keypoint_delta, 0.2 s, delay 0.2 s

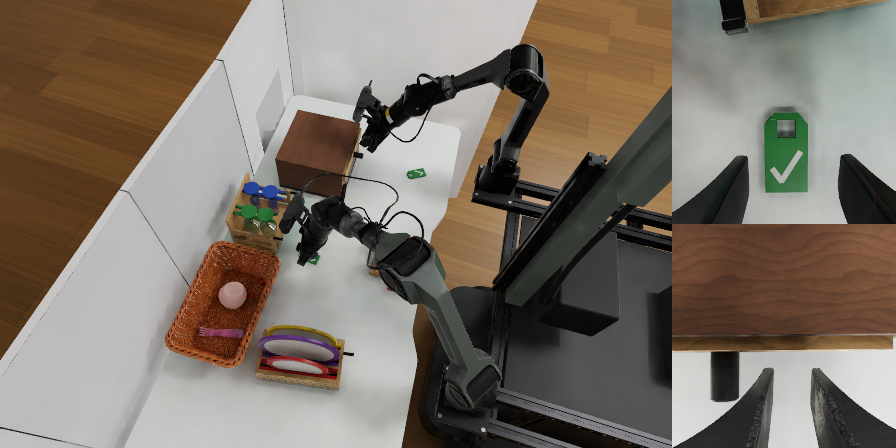R 84 978 876, -48 87 14, 29 1 96, 18. L -73 1052 567, -24 97 10, 39 0 92, 48. Camera 1107, 0 85 52, 100 0 0

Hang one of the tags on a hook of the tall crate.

R511511494517508500513507492 L493526501497501495502501503
